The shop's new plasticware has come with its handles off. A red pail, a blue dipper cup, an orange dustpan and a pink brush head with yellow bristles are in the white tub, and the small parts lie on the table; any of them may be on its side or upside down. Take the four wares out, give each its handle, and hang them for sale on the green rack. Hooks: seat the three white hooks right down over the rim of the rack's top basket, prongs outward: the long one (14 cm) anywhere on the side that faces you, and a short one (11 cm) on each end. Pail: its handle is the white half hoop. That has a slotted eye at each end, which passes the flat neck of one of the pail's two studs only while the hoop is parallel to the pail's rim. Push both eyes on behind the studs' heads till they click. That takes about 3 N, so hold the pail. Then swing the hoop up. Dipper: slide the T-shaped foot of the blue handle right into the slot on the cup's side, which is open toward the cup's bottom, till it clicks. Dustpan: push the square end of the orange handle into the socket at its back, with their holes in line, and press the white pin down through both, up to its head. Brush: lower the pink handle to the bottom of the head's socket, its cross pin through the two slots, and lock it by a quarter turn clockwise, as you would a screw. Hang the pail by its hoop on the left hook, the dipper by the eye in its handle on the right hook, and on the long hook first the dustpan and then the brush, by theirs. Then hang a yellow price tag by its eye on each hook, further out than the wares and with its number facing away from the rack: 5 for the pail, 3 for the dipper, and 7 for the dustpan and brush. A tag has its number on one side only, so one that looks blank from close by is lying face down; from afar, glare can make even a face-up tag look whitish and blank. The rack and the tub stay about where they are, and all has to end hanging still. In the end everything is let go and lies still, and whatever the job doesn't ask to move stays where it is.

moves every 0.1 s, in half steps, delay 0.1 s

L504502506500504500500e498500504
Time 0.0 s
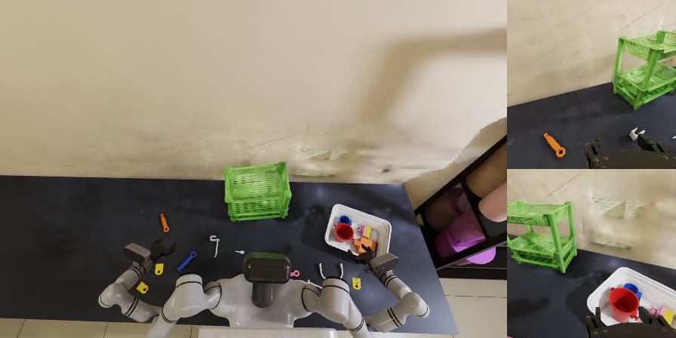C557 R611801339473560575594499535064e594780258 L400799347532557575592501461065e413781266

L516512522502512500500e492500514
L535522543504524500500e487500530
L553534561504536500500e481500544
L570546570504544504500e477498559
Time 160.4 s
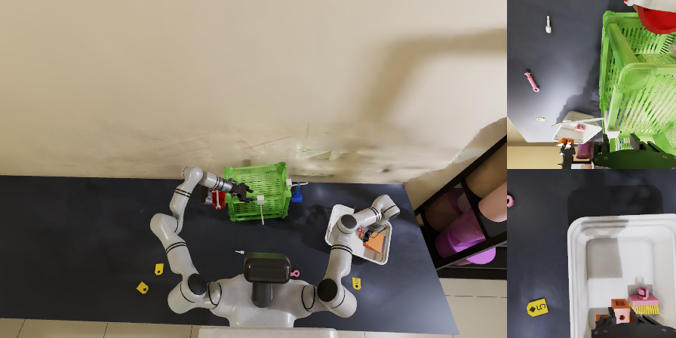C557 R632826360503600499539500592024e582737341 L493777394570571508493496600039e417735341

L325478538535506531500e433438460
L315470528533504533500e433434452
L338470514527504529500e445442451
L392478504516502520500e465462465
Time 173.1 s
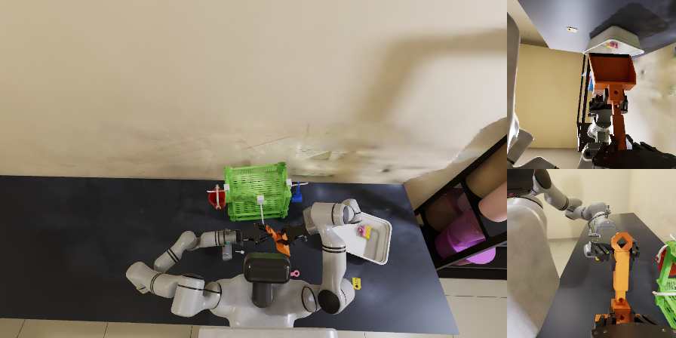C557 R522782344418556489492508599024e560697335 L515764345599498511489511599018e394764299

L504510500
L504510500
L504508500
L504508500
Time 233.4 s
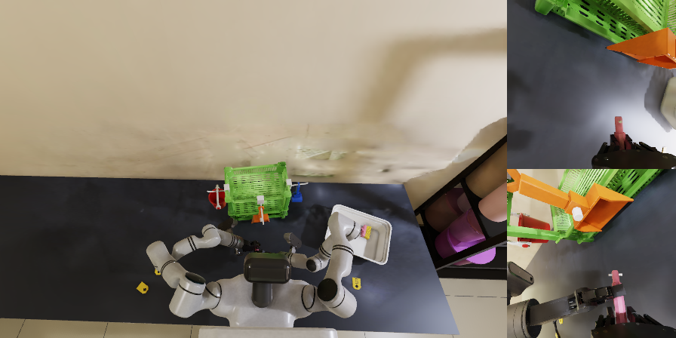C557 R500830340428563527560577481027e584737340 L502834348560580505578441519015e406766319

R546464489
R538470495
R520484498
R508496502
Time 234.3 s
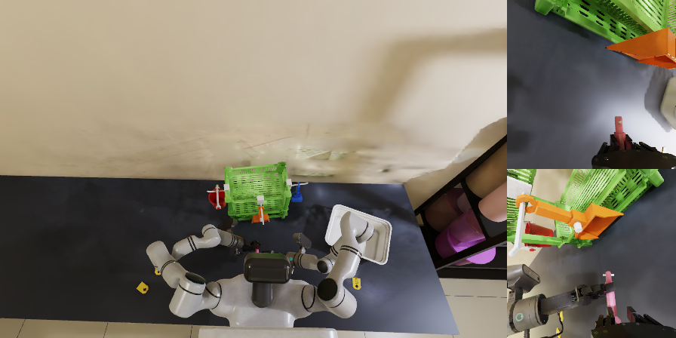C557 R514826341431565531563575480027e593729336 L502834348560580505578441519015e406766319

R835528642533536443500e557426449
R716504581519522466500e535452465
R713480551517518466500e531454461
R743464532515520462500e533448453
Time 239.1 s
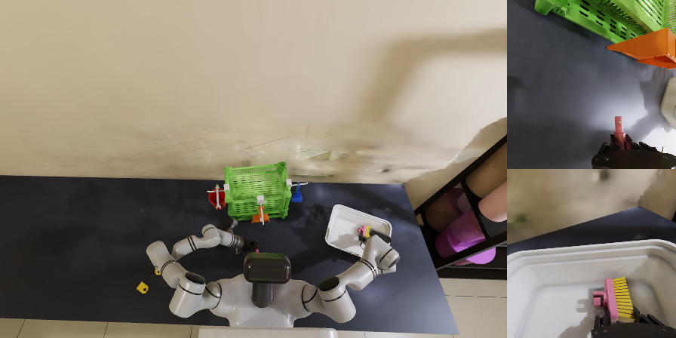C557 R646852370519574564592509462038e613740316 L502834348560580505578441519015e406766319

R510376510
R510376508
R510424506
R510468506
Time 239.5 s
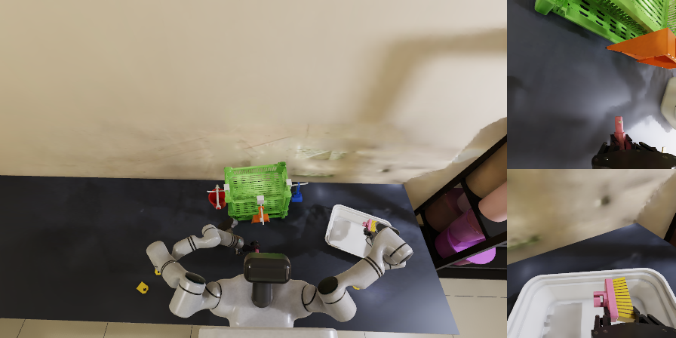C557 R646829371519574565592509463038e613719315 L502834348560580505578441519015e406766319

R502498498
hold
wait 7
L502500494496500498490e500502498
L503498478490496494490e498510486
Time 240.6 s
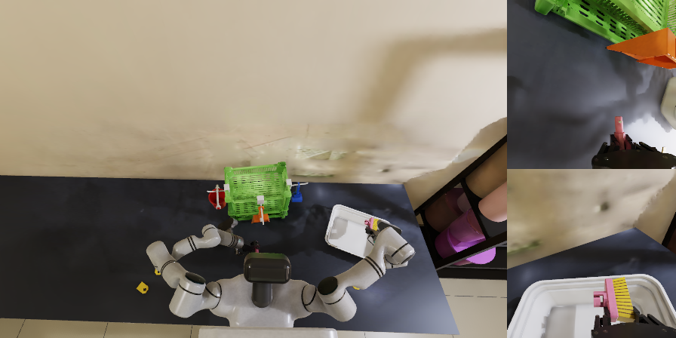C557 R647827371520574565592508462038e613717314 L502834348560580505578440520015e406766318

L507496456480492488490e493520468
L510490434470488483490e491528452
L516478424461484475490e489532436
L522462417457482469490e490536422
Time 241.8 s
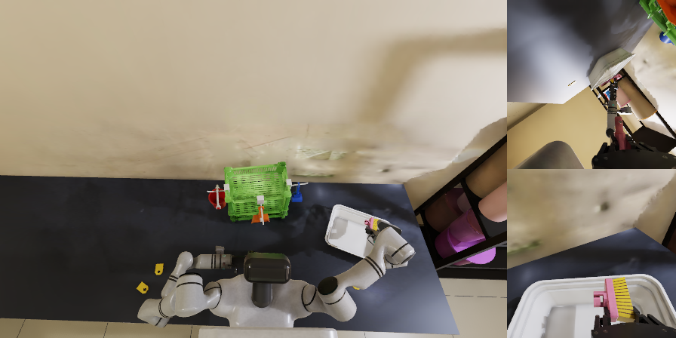C557 R647827371520574565592508462038e613717314 L508792324599510507499445583015e409779269

L427386542491456454490e552484403
L417398538495456460490e554480413
L413412532499458466490e552476423
L417428524501462472490e547476439
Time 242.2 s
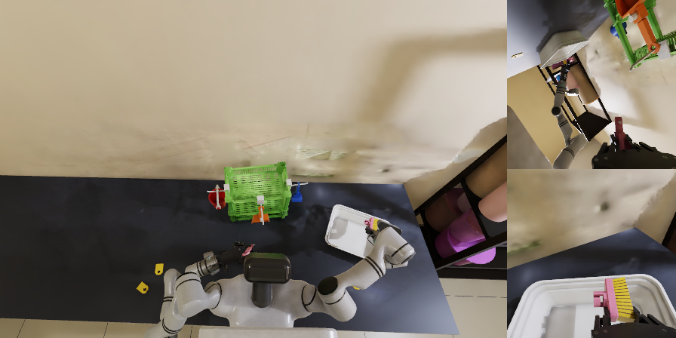C557 R647827371520574565592508462038e613717314 L492769332591480537458456579015e419776250

L426444516503468478490e541480453
L444460509504476486490e531484467
L466478505502486492490e520490482
L488490500e508496492
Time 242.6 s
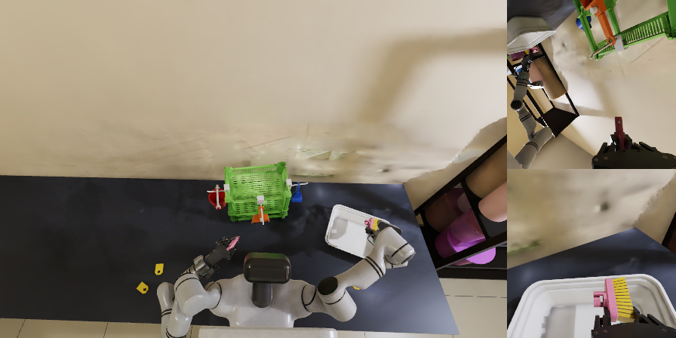C557 R647827371520574565592508462038e613717314 L479759335578468554437462568015e426773242

hold
hold
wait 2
R478500506500496504490e498498502
R417498528504484512490e492492508
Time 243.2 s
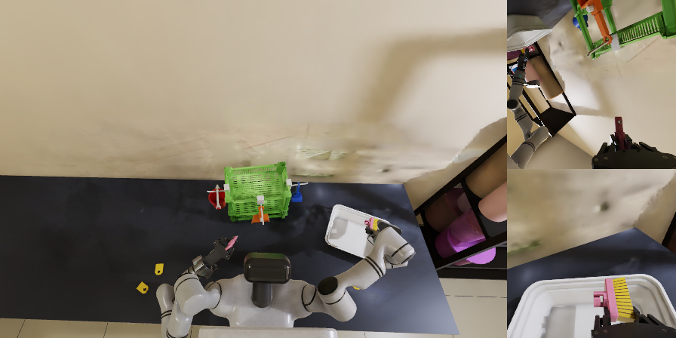C557 R646827371519574565592509463038e613716315 L478758335577467555436462567015e427772241

R331488552509468524490e484486516
R251470564513452536490e479480522
R191444553515440544490e471474527
R156414520515434550490e467470527
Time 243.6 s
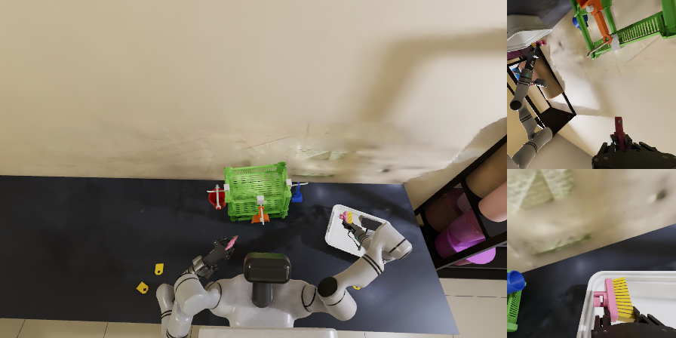C557 R608823380488570570595529488038e610713318 L478758335577467555436462567015e427772241

R288438503509460532490e478480516
R295422473509458532490e478480514
R242386430509442542490e470472517
R303404448511456534490e478480512
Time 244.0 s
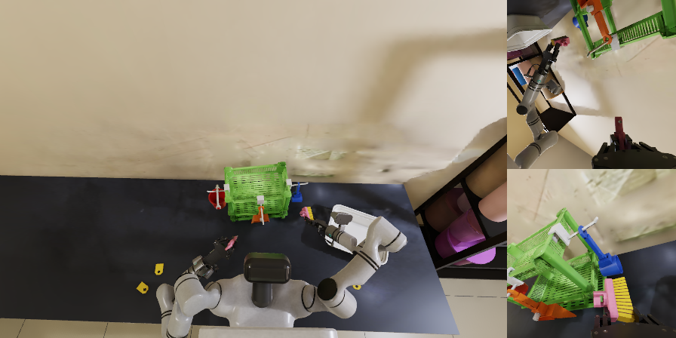C557 R556807377446557562581553523038e605708321 L478758335577467555436462567015e427772241

R346410433507462528490e480482510
R332394402505456532490e476478511
R331380392507452536490e476478511
R410430430502472520490e484488506
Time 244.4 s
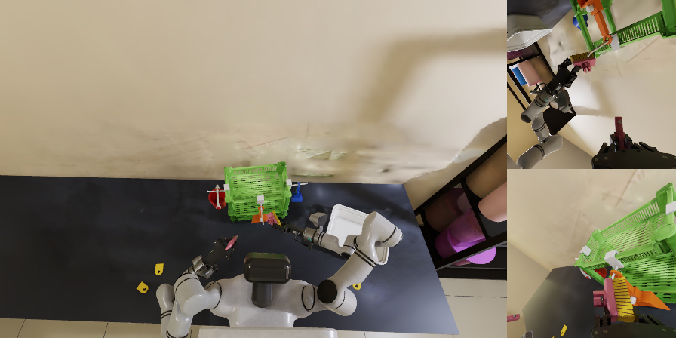C557 R519785360417537542555568548038e601704323 L478758335577467555436462567015e427772241

R465472469502488508490e494494502
R492492492
hold
hold
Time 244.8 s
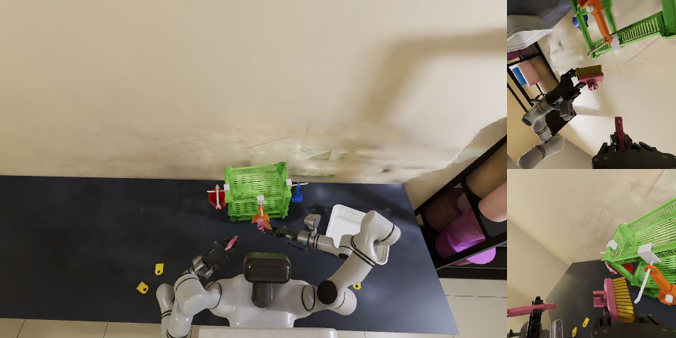C557 R511779354412532535547571553038e599703325 L478758335577467555436462567015e427772241

hold
R484500494500496502490e496510510
R446504481500486508490e485532530
R403506466502476516490e473560551
R381502453501472522490e463578557
R387494451497476522490e463576549
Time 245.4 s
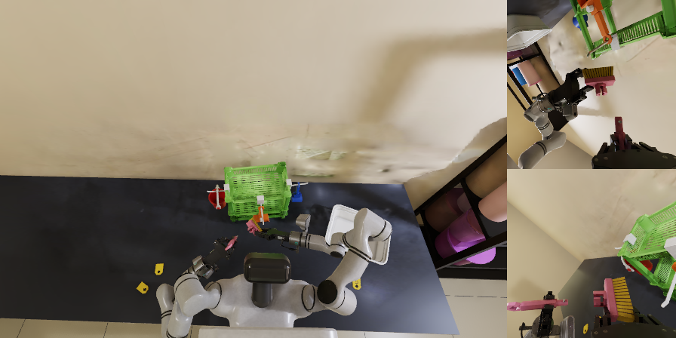C557 R498779350406523525534573560038e596710330 L478758335577467555436462567015e427772241

R423494464496484516490e473554531
R468498483498494506490e488524512
R494502496
hold
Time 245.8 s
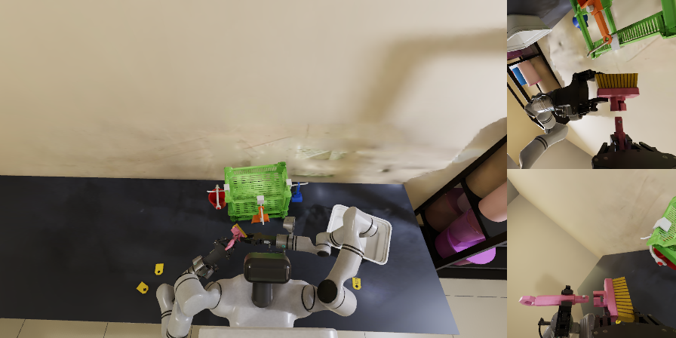C557 R485777344402515516522576562038e591719336 L478758335577467555436462567015e427772241

hold
hold
L498504502
L498506504498500498490
L498508506
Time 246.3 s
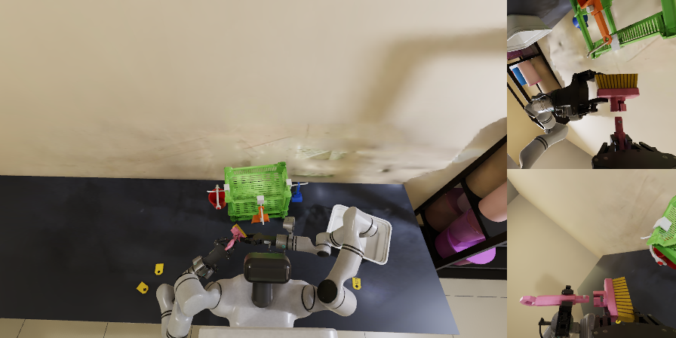C557 R485777344402515516522576562038e591719336 L478758336577467555436462567015e427773241

L500506504
L500506504
L502506504
L502506506
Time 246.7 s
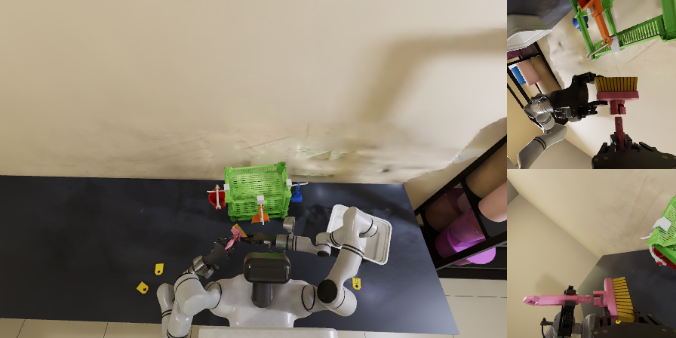C557 R485777344402515516522576561038e591719336 L478759336576466555435463567015e427773242

L502508506
L502510508
L502510508
L502508506
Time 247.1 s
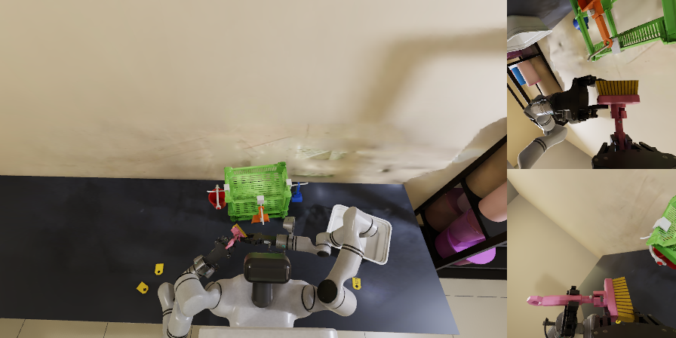C557 R485777344402515516522576561038e591719336 L478760337576466555435463567015e427774242

L502508506
L502508508
L502510508
L502508506
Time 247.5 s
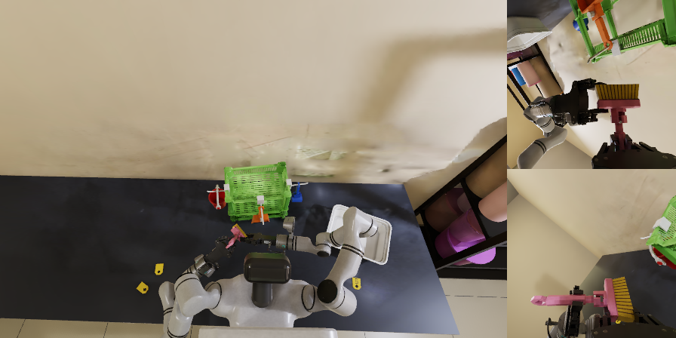C557 R485777344403515516522576561038e591719336 L479762338576466555435463567015e427775244

L502508506
L502508508
L502508508
L502508506
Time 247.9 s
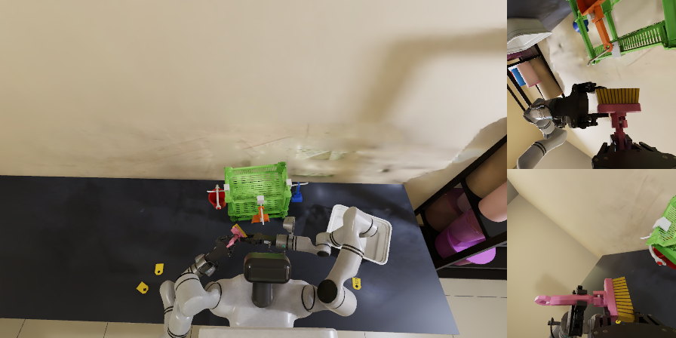C557 R485777344403515516522576561038e591719336 L479763339576466555435463567015e427776245

L502508506
L502508508
L502510508e488502508
L502510508e488500506
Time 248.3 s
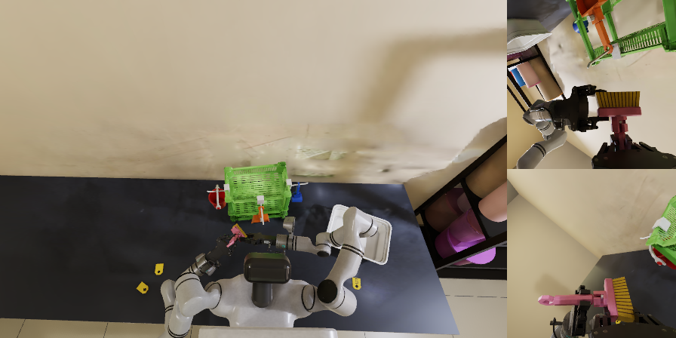C557 R485778344403515516522576561038e591719336 L479764340576466555435463567015e426777246

L500508504
R498498496 L500506502
R498498496 L500506502
L500506504
L500506504
L500506502
L500506502
L500506502
L500506504
L500506504
R500498498500496498490 L500504502502510510490
R500498500498492494490 L500502500506522518490
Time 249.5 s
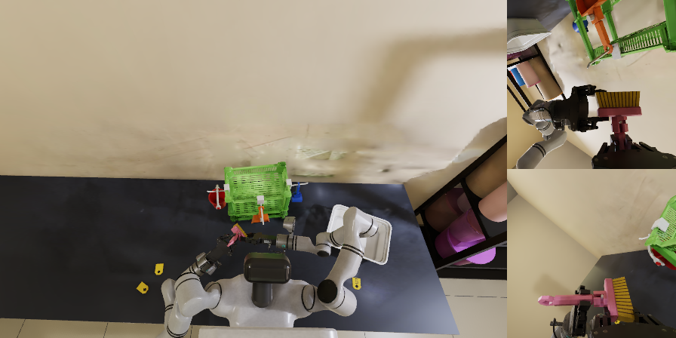C557 R485778344403516516523576561038e591718336 L480764341577466554437462568015e424777248

R502498502500490492490 L502504500509528524490
R502498502500490492490 L502504500509528524490
R502498502500490492490e472462501 L502504500509528524490
R502498502502490492490e472462501 L502504500511528524490
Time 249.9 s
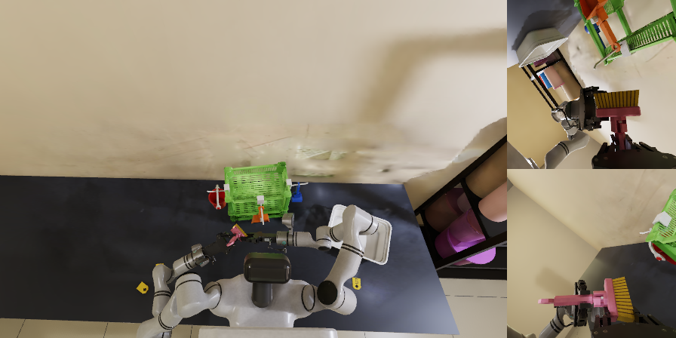C557 R485778344403520511522577560038e589714336 L480764340588474539453452574015e412776257

R500496504502490492490 L500502500511528524490
R500496504500490492490 L500502500509528524490
R500496504500490492490 L500502502511528526490
R500496504500490492490 L500502502511528526490
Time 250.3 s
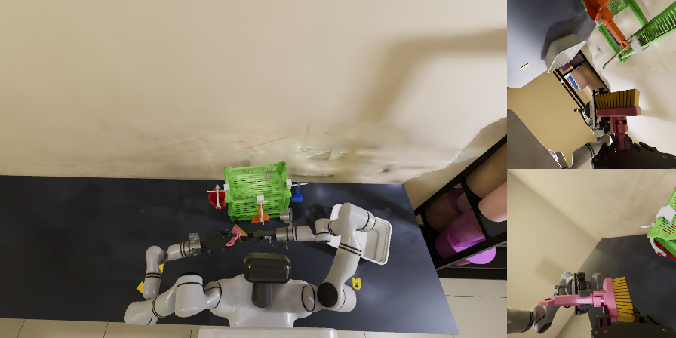C557 R486778344403526503523577560038e584707336 L480765340597488519477442578015e400772272

R500494504500490492490 L500500502511528524490
R500494504500490494490 L500500502511526524490
R500494504500490494490 L500500502511526524490
R500496504500492494490 L500502502511528524490
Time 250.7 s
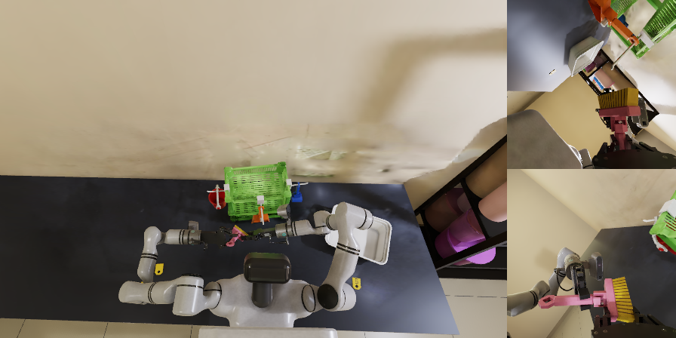C557 R486777345405532495523576560038e580702335 L480765339600506497506435575015e393764290

R500496506500492492490 L500502504509528524490
R500496506498490492490 L500500504509526524490
R500494504500490494490 L500500502511526524490
R500496504500490494490 L500502502511528524490
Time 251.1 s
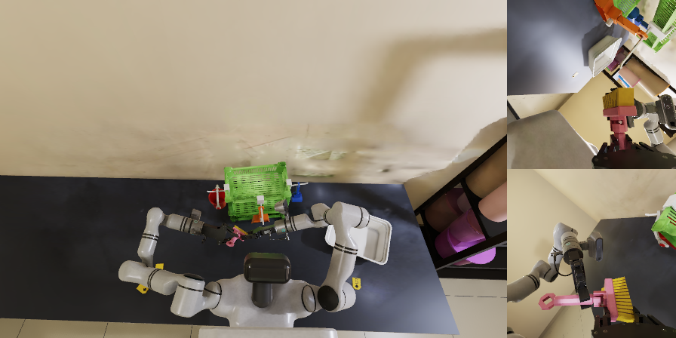C557 R486777345408536489523576560038e576700335 L480766339596520480528433569015e391757304

R498496504 L500500504506516514490
R498496504 L500500506504504506490
R498498502 L500500504
R498498502 L500500506
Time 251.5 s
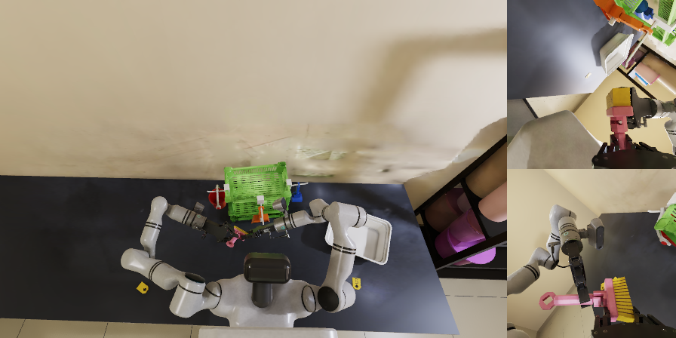C557 R486777345409539485523576561038e574698335 L480766339590531470543434562015e393751314

R498498504 L500500506
R498498504 L500500506
R500496504 L502500506
R500496504 L502498506
R498496504 L502498506
R498496504 L500498506
R498496504 L500498506
R498496504 L500500506
R500496504 L502500506
R500498504 L502500506
R500498504 L500498506
R498498502 L500498506
R498498502 L500500506
L500500506
L500500506
L502500506
L502500504
hold
L500500504
L500496498
L498492494
L498492494
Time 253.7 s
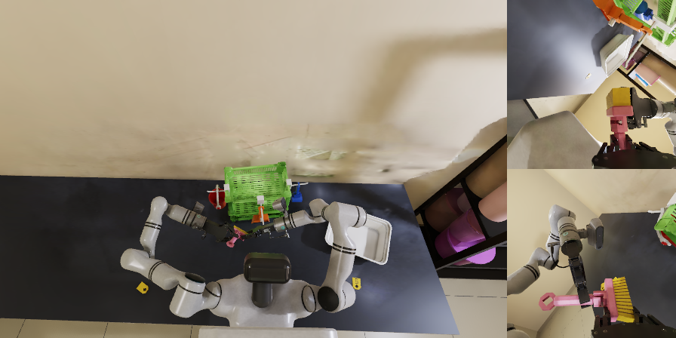C557 R486776345409539485522576561038e574698335 L480766338590531470543434561015e393751313

L500496498
R502502504
R502502504
R502502504
R502502504
R502502504
hold
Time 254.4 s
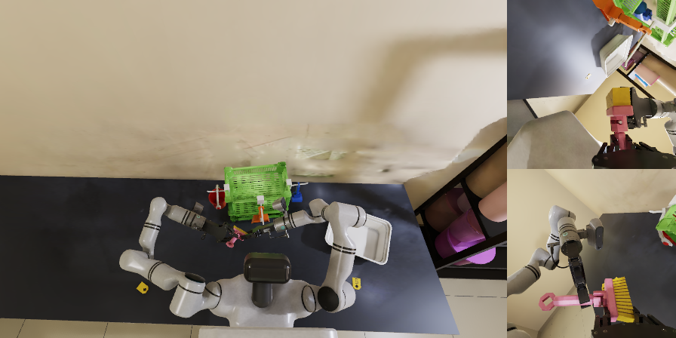C557 R486776345409539485522576561038e574698335 L479765338590532471543434562015e393750313

hold
R500500500500502500514
R500500500500502500511
R500500500500500500509
hold
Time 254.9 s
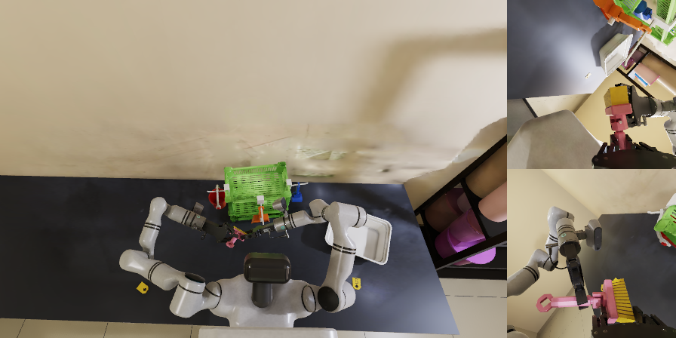C557 R486776345409539486523576561047e574698335 L480765338590531471543434562015e393750313

hold
R500500496
R500500496
R512496500
R522492499
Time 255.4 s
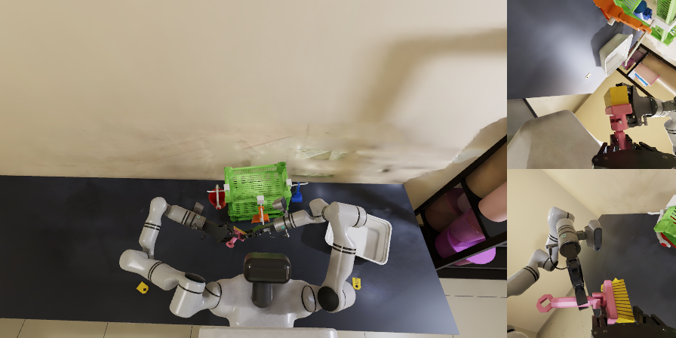C557 R486776346409539486523576561047e574698335 L479765338590531471543434562015e393750313

R528490505
R528488505
R526490503
R518492502
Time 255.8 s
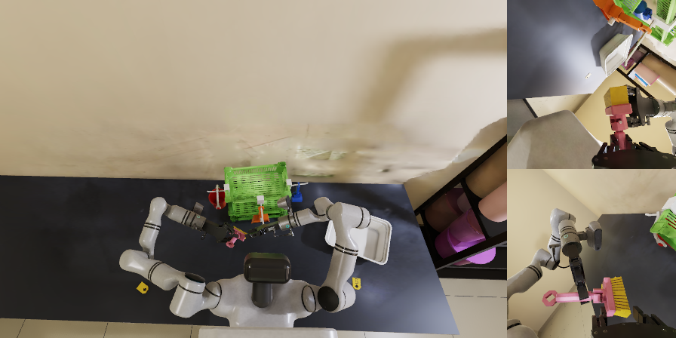C557 R491774346409539485522576561047e576697333 L479765338590531471543434562015e393750313

R534464505
R554434509
R538448509
R512482504
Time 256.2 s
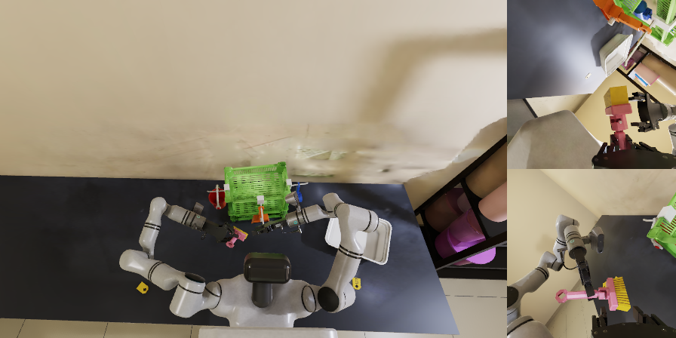C557 R499766347409539485523576560047e580693329 L479765338590531471543434562015e393750313

hold
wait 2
L508516520484488500490e504510500
L523558563448462503490e508530492
L530602591424444506490e512544486
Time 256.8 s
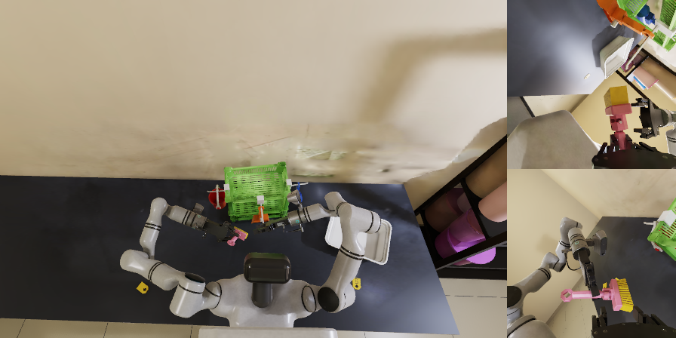C557 R499765347409539485522576561047e580692328 L481768342592529474538441571015e393752312

L522598572438452505490e512538486
L509548530474478503490e504518490
L502510506496496500490
hold
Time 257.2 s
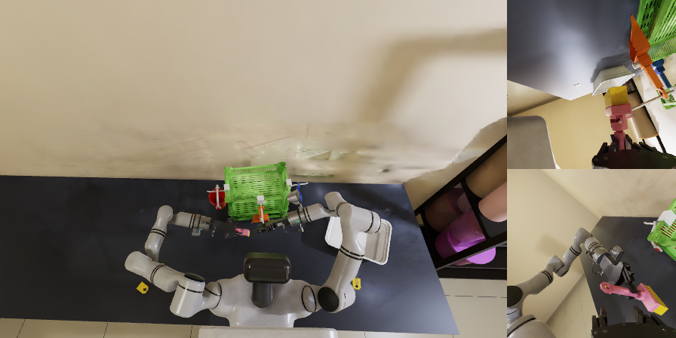C557 R499765347409539485522576561047e580692328 L484782352596526489518470594015e395758310

hold
hold
L510512504494496500490e506508500
L538546513480488502490e518532498
L570580518464478505490e534558491
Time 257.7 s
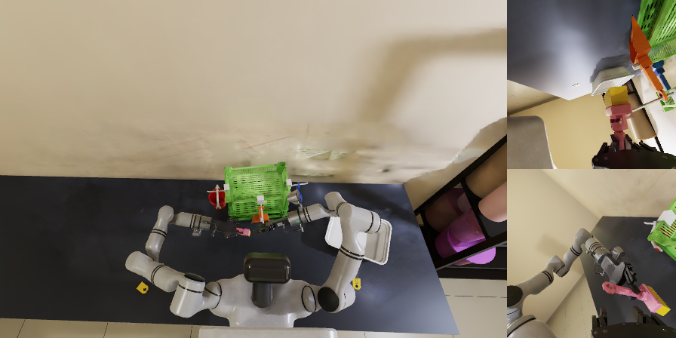C557 R499765347409539485522576561047e580692328 L486784354596526491516474595015e396760310

L594592518458470503490e546572485
L604582516460470499490e552572479
L592560512468474495490e550560483
L564530507480484494490e534538487
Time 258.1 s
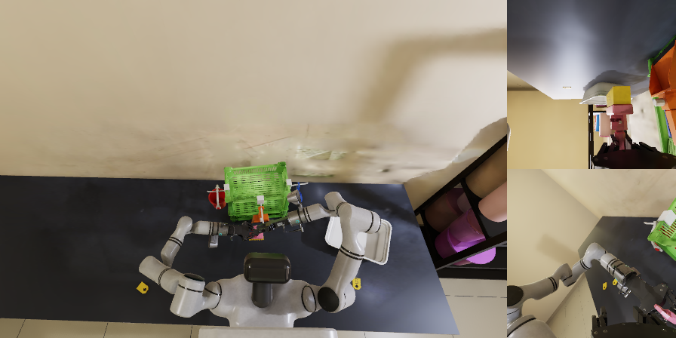C557 R499765347409539485522576561047e580692328 L504801358596527502497502600015e404771308

L528510503492492498490e516516494
L506502502
hold
hold
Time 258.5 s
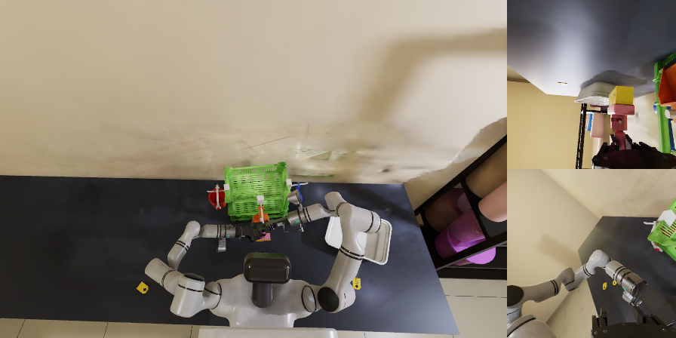C557 R499765347409539485522576561047e580692328 L510804358596526506492508599015e407776306

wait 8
L500500504
L500502508
L500502506
L502500504
L502500506
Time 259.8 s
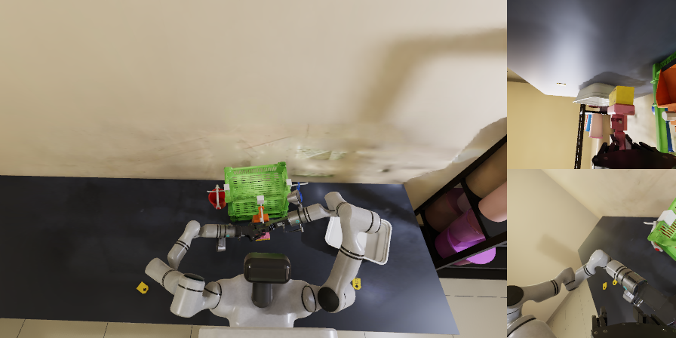C557 R499765347409539485522576561047e580692328 L509805359596526507491509599016e408776307

L500500510
L500500510
L502500508
L502498504
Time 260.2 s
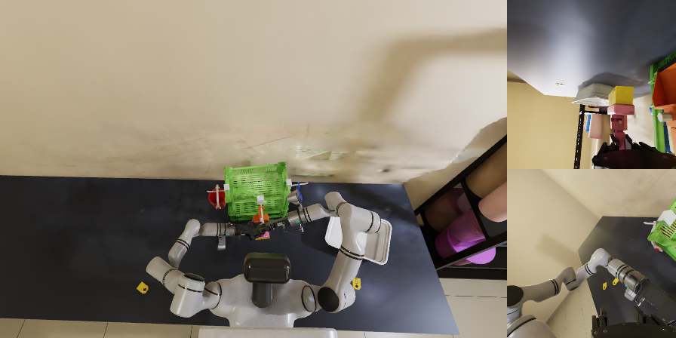C557 R499765347409539485522576561047e580692328 L509805361596526507491509599016e408776308

L502500504
L500502508
L502500506
hold
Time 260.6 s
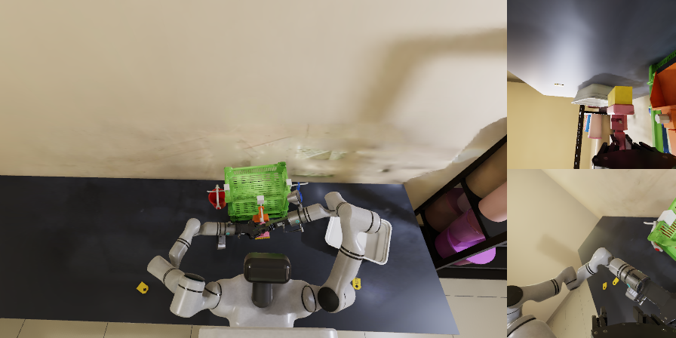C557 R499765347409539485522576561047e580692328 L509806362596526507491509599016e409776309

hold
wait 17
L500504506
L498508512
L498506518
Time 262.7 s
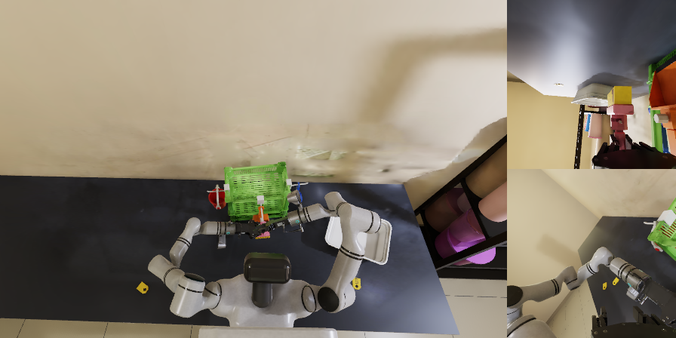C557 R499765347409539485522576561047e580692328 L509806363596526506491508599016e410776310

L499502522
L501500524
L501502522
L501502522
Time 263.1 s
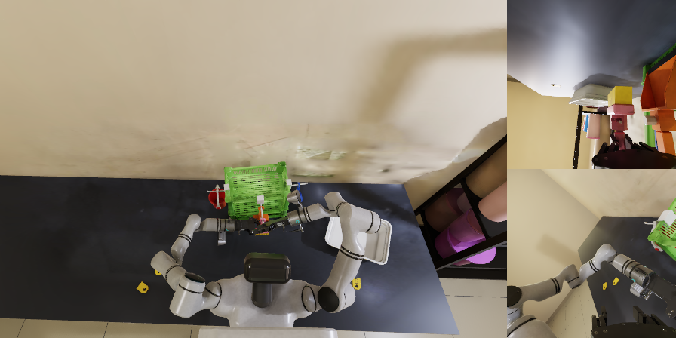C557 R499765347409539485522576561047e580692328 L509807368596526506491508599016e412775314

L499502522
L500500518
L500500514
L500500506
